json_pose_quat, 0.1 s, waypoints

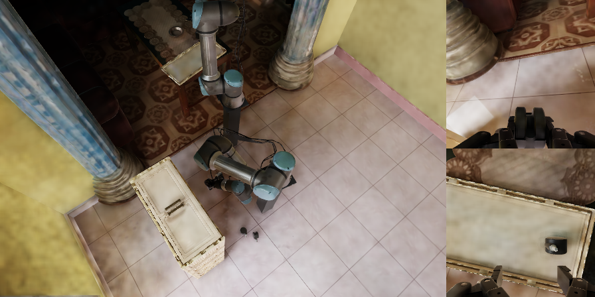R -19 -834 681, 1 0 -100, -85 -53 -1, 72. L 337 43 258, 44 -59 -68, -90 -31 -31, 37. Camera 540 727 2162, -19 -41 -89, -91 42 0
{"right": {"position": [-0.019, -0.834, 0.681], "rotation": [0.003, -0.876, 0.483, -0.003], "gripper": 0.072}, "left": {"position": [0.337, 0.043, 0.258], "rotation": [0.096, 0.710, -0.579, 0.388], "gripper": 0.037}}

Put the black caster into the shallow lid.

{"right": {"position": [-0.019, -0.834, 0.680], "rotation": [-0.001, -0.875, 0.483, -0.002]}, "left": {"position": [0.300, 0.009, 0.320], "rotation": [0.178, 0.676, -0.567, 0.436], "gripper": 0.000}}
